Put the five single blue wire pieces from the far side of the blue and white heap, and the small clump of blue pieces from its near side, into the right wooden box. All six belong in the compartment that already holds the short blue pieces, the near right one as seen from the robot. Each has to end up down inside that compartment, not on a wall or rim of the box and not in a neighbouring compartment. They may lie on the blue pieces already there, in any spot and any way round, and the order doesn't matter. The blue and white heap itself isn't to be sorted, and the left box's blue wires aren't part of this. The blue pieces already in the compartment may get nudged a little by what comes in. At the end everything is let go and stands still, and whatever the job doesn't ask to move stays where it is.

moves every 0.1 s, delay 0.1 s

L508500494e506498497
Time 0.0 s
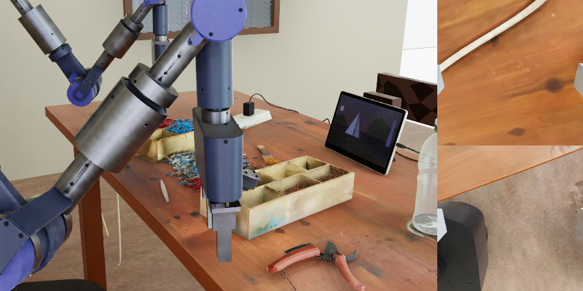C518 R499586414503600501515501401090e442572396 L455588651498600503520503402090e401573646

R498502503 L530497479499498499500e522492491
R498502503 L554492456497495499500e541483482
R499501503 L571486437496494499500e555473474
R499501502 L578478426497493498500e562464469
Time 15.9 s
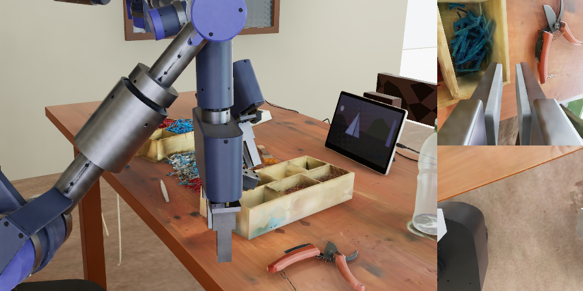C518 R499586414503600501515501401090e442572396 L516581478534584457550445433009e453499590

L509507535508507498500e507498521
L509508543509509498500e508498526
L509509550510510498500e508497532
L509509556511512498500e508496535
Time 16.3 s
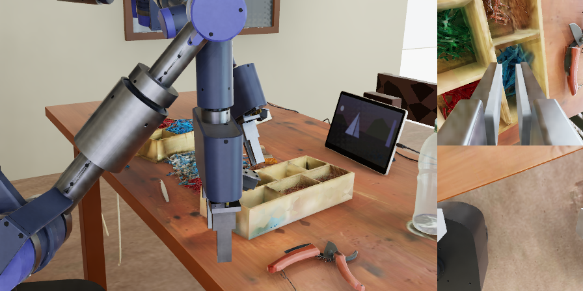C518 R499586414503600501515501401090e442572396 L520586497531588465537454419009e456498601

L507509561512513498500e507496539
L505508566512514498500e506495542
L502508569512516499500e504495545
L499507571512517500500e502495545
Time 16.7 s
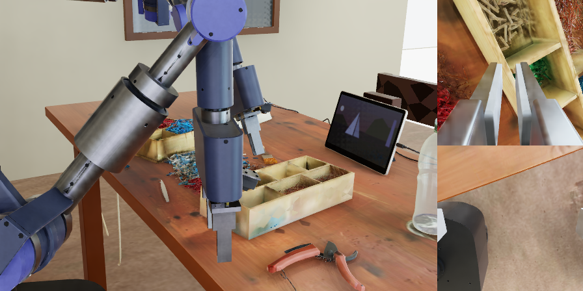C518 R499586414503600501515501401090e442572396 L521589523527593474515469406009e458496618

L495506573512517501500e500495546
L492505573512517502500e497495546
L489504572511518502500e495495546
L486503569510518503500e493494546
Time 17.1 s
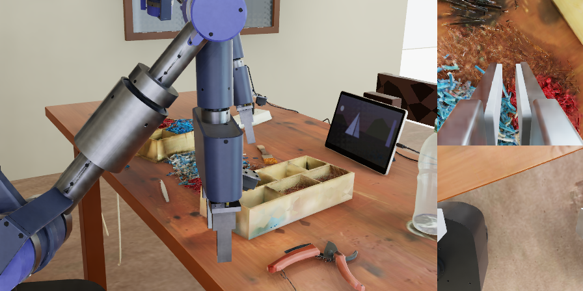C518 R499586414503600501515501401090e442572396 L519591550520597483492485402009e458494635

L483502567509518504500e491495544
L480501564508518504500e489495543
L478500560507517504500e487495541
L478499556506516504500e486496538
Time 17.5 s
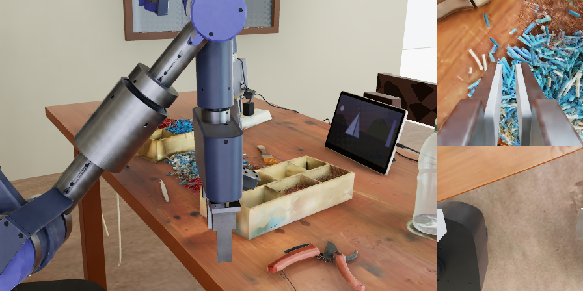C518 R499586414503600501515501401090e442572396 L511592577511599491465496407009e454492653

L478499550505515504500e486496534
L478498544505513505500e486497529
L479498538504512504500e487498525
L482498532502510503500e488497522
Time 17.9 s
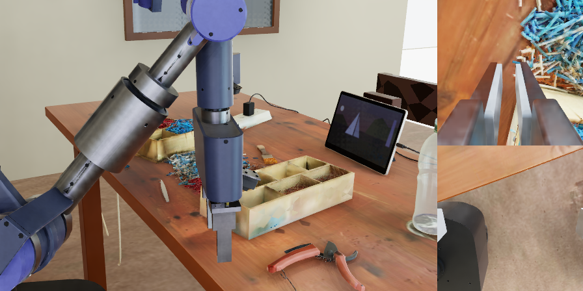C518 R499586414503600501515501401090e442572396 L501592597504600498445500417009e449491666

L486498525502508503500e490498518
L490498518502506502500e493499511
L494499510501503501500e496499507
L498500504e498499503
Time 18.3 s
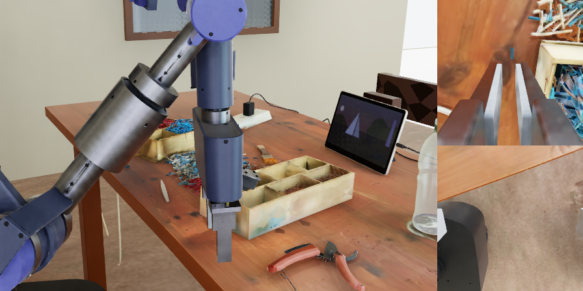C518 R499586414503600501515501401090e442572396 L496591606500600500436500423009e445490673

hold
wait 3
L499506500500500500506
L499512500500500500506
L499514500
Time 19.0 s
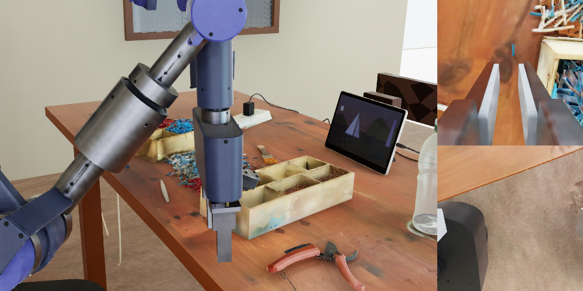C518 R499586414503600501515501401090e442572396 L496592607500600500436500423013e445490673

L499514500
L499514500
L499512500
L499511500
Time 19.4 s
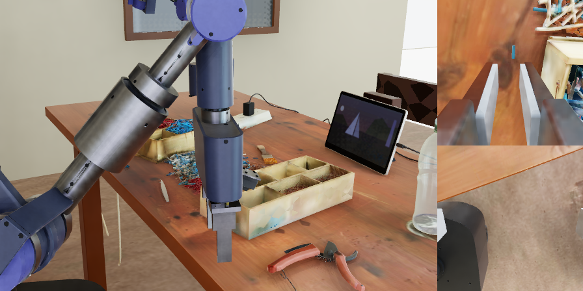C518 R499586414503600501515501401090e442572396 L495597607500600500435500424014e445493673

L500510500
L500510500
L499509500
L499508500
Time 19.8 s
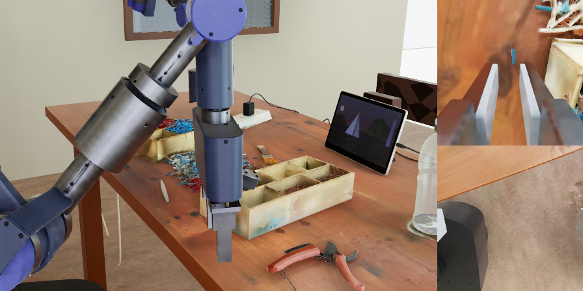C518 R499586414503600501515501401090e442572396 L495602607500600500435500424014e445495673

L500507500
L500507500
L499506500
L499506500
